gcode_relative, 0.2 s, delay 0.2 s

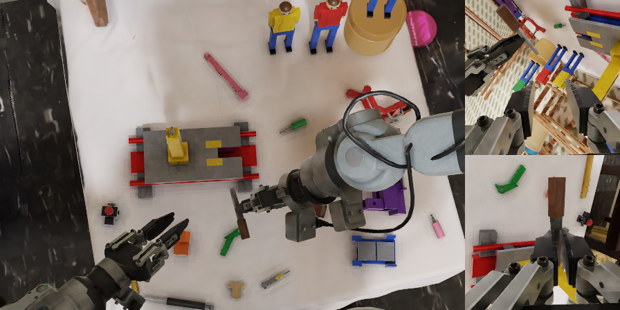R 307 -35 152, 8 59 -80, -9 80 59, 9. L 308 72 189, 47 -81 -34, 55 57 -61, 29. Camera 107 33 1359, 23 -6 -97, -25 -97 0

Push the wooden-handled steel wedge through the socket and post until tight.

T1 G91 G1 X1.3 Y6.0 Z0.9 A1.7 B0.5 C-2.2 S0.0
T2 G91 G1 X-4.9 Y-5.6 Z-3.4 A0.2 B2.0 C2.9 S27.4
